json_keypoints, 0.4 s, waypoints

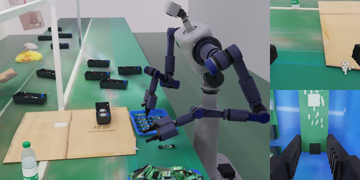R 292 -66 21, 22 2 -98, 9 -100 -1, 25. L 365 434 129, 92 1 -38, 2 -100 2, 82. Camera 568 1775 870, -10 -93 -34, -99 11 0
{"right": {"points": [265.7, -69.4, 138.0, 289.6, -44.0, 21.0, 293.7, -88.9, 20.8]}, "left": {"points": [253.9, 432.9, 174.6, 365.8, 383.4, 129.4, 363.7, 485.4, 127.8]}}

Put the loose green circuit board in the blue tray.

{"right": {"points": [265.4, -69.4, 136.4, 289.5, -47.3, 19.4, 292.9, -85.6, 19.2]}, "left": {"points": [253.8, 432.9, 174.4, 365.8, 383.5, 129.4, 363.7, 485.4, 127.8]}}
